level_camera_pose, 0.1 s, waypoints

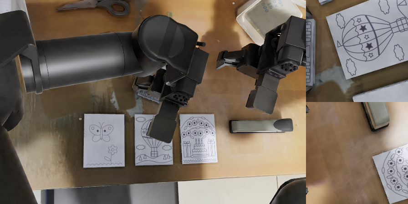R 402 660 208, 0 100 0, -95 1 32, 105. L 207 712 153, 0 100 0, -95 0 30, 95. Camera 706, 26 95 18, 96 -27 0
R600665302500600500405501532105 L552678288500600500405500530095

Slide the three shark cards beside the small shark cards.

R600665302500600500406500533107 L552678288501600500405500530087
